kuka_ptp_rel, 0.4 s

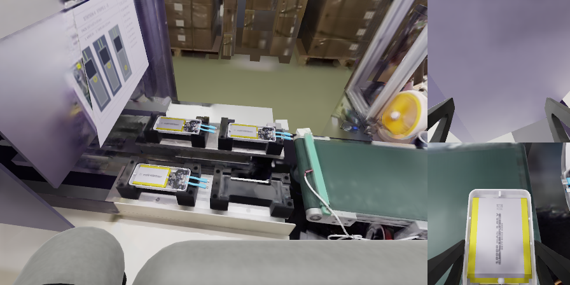R joints -53 88 -95 -50 101 -7 -39, 291 -715 250, 66 -15 -74, -22 -98 1, 67. L joints 44 17 125 -132 27 -37 -84, 162 463 503, 91 25 -32, -34 3 -94, 89. Torso joints 668. Base. Camera 62 59 676, 69 -1 -72, 0 -100 1

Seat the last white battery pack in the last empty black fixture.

R: PTP_REL {A1 -11.14, A2 6.56, A3 -7.57, A4 -15.40, A5 -15.00, A6 -5.95, A7 -0.02}
R: GRIP(55.4)
